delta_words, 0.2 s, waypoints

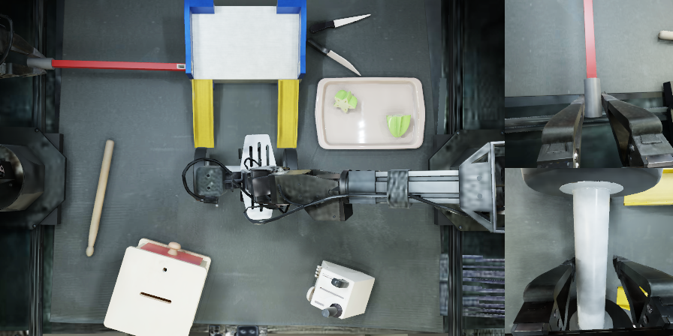R 0 816 18, -26 96 13, -2 -14 99, 42. L -403 790 224, 63 77 -1, 1 -2 -100, 19. Camera 854, 1 100 3, 100 -1 0

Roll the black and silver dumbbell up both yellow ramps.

R down 2 away 25 tipaway 3 cw 1 close 1 L right 0 tipaway 0 close 19
